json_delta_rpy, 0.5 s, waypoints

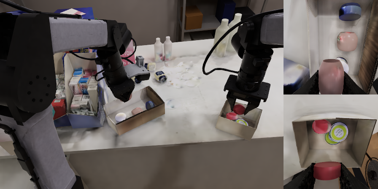R 332 -176 95, -3 -1 -100, -37 -93 2, 34. L 352 179 97, 13 -4 -99, -78 -62 -8, 28. Camera -89 0 549, 70 19 -69, 17 -98 -9

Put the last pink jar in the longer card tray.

{"right": {"position": {"x": 7.9, "y": 1.4, "z": -32.0}, "rotation": {"roll": 0.8, "pitch": -1.6, "yaw": 0.1}, "grip": 0.23}, "left": {"position": {"x": 1.6, "y": 2.3, "z": -36.0}, "rotation": {"roll": 0.0, "pitch": -1.6, "yaw": -0.5}, "grip": 0.17}}
